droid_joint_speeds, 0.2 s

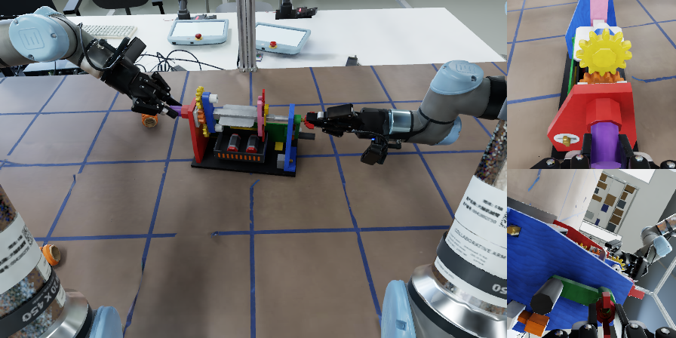R joints 69 -61 109 -51 -12 -293, 532 -153 152, 17 98 -1, -41 8 91, 19. L joints -76 -114 -97 -83 46 -235, 583 188 155, -11 -74 -66, -98 18 -4, 27. Camera -16 -11 612, 65 0 -76, -2 -100 -2

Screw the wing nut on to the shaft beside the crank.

[0.00, -0.01, 0.03, -0.03, 0.02, 1.75, 1.00, 0.00, 0.00, 0.00, 0.00, 0.00, 0.00, 1.00]
